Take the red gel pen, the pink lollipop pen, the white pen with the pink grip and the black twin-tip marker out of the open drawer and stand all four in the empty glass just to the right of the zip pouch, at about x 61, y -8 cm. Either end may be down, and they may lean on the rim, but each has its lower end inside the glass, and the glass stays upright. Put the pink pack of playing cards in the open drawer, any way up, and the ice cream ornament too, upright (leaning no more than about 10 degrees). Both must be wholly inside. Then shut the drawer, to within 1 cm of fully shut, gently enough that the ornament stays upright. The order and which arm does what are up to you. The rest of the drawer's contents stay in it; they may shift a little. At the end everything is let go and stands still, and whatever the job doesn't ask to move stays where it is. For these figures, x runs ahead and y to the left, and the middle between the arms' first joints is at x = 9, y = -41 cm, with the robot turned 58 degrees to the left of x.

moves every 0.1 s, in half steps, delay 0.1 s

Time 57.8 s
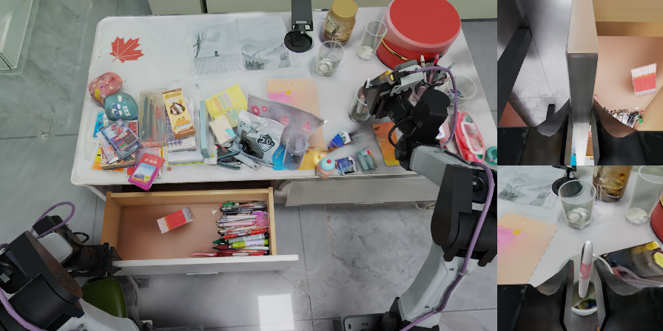C567 R581695392462516591593502538019 L413745287500600503498497600017

R524442428502500498500 L502500488
R521432436 L502500488
R494438437501494490500 L502500488
R469454431496488483500 L502500488
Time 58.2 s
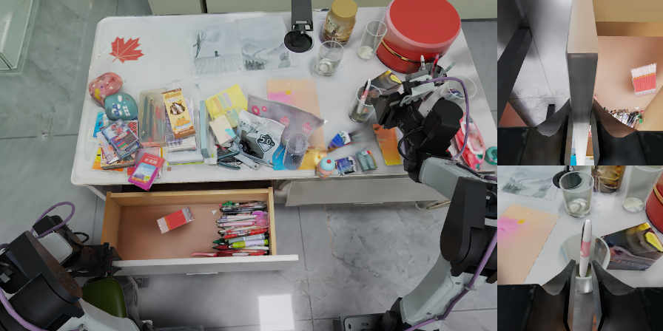C567 R584693384463517591593503537017 L413745287500600503498497600017

R457472428492486483500 L502500488
R447476428490486481500 L502500488
R431482430487482478500 L502500488
R419490427483480476500 L502500488
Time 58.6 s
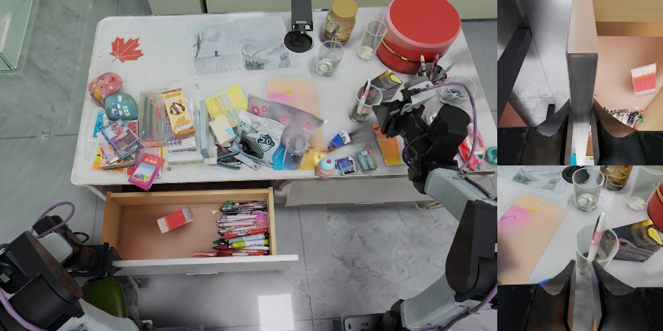C567 R580688374460521589591496542017 L413745287500600503498497600017

R441492442486486480500 L502500488
R448496439487488478500 L502500488
R448504433483490476500 L502500488
R438502423481488473500 L502500488
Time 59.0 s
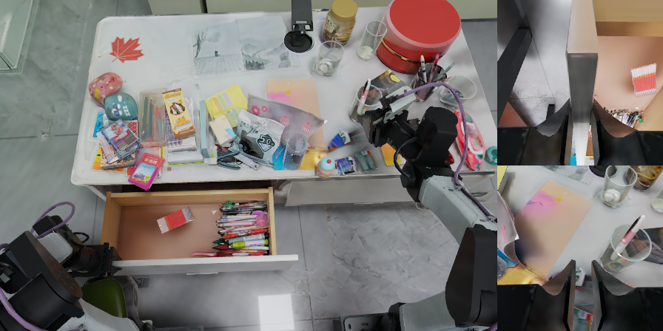C567 R569687366453529583585490551017 L413745287500600503498497600017

R452496437487490478500 L502500488
R456498436487492476500 L502500488
R457506432483492476500 L502500488
R442508420481488473500 L502500488
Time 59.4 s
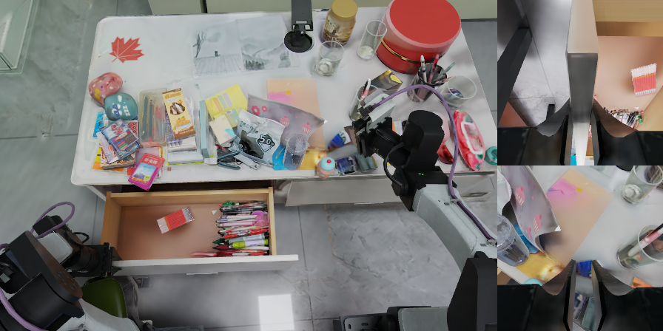C567 R560686359451538578580484558017 L413745287500600503498497600017

R456500434485490478500 L502500488
R463502433485492476500 L502500488
R461504428483492474500 L502500488
R448500420484490470500 L502500488
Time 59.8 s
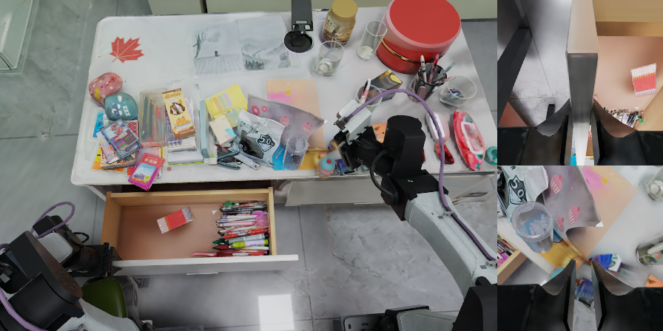C567 R551687350449548571573481565017 L413745287500600503498497600017

R462490436489492476500 L502500488
R467486441491494475500 L502500488
R465484441492492473500 L502500488
R450480435492488471500 L502500488
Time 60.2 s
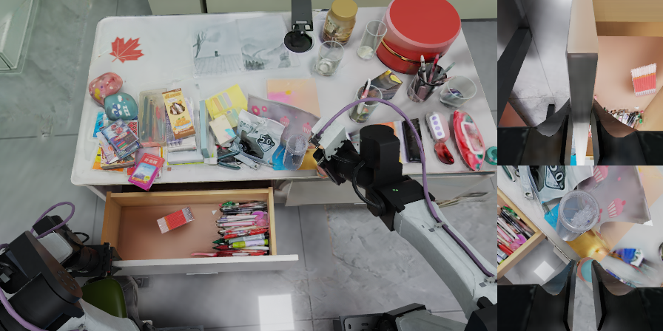C567 R541690340449559563565479573017 L413745287500600503498497600017

R466472451495492479500 L502500488
R474480452495494477500 L502500488
R470486450492492473500 L502500488
R459490444492488471500 L502500488
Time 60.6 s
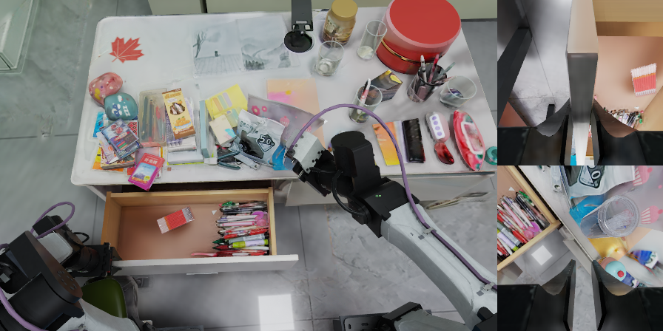C567 R534691333450566556558477578017 L413745287500600503498497600017

R451502443490486468500 L502500488
R458524448485488464500 L502500488
R468532453485490464500 L502500488
R469536458485488464500 L502500488
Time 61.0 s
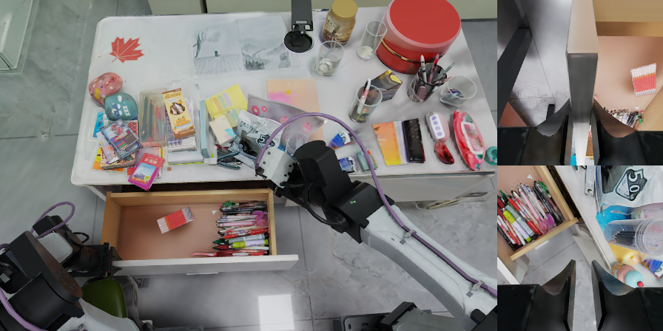C567 R521693325453575547544474586017 L413745287500600503498497600017

R469538460485488464500 L502500488
R472534466488488466500 L502500488
R474544470486486466500 L502500488
R479552475487484464500 L502500488
